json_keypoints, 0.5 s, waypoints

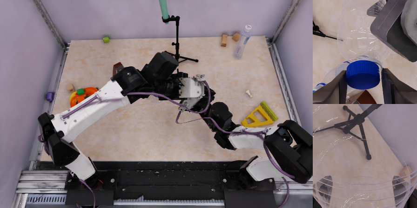R 330 -111 171, 88 47 -5, 36 -60 71, 59. L 265 -30 277, 36 -60 -71, -88 2 -47, 32. Camera -168 4 952, 48 4 -87, 1 -100 -4
{"right": {"points": [224.5, -168.3, 176.4, 315.9, -87.8, 142.9, 344.3, -135.2, 199.1]}, "left": {"points": [221.7, 42.0, 362.8, 242.3, -29.6, 265.2, 288.2, -30.9, 289.8]}}

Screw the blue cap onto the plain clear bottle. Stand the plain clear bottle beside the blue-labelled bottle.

{"right": {"points": [224.7, -168.5, 174.2, 322.1, -98.7, 154.2, 336.6, -121.7, 181.2]}, "left": {"points": [221.8, 44.5, 364.8, 256.7, -26.2, 273.8, 274.0, -27.7, 283.8]}}
